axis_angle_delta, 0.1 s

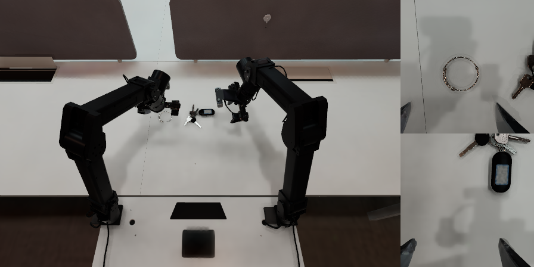R 375 -130 106, -3 34 -94, 100 6 -1, 87. L 394 155 78, 32 0 -95, -5 -100 -2, 87. Camera -140 -9 838, 49 0 -87, 0 -100 0

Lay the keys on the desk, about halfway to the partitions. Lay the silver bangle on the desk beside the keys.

right position: 0.0 0.0 0.0; gripper: 8.7
left position: -1.0 0.6 1.6; rotation: 0.50 0.84 0.21 0.4; gripper: 8.8
